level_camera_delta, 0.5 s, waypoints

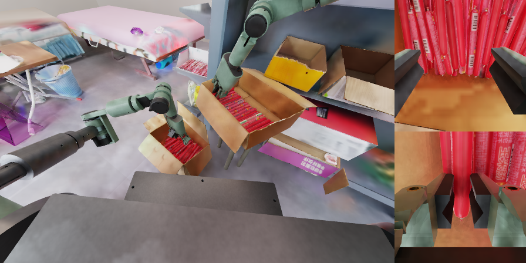R 91 390 537, -16 89 42, 40 44 -80, 13. L -91 618 425, 9 100 3, -78 6 63, 58. Base. Head 5 52. Camera 876, 0 79 62, 100 0 0

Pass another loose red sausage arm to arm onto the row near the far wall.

R500502502500499500511 L526564501500499497499 B500500500 E499499
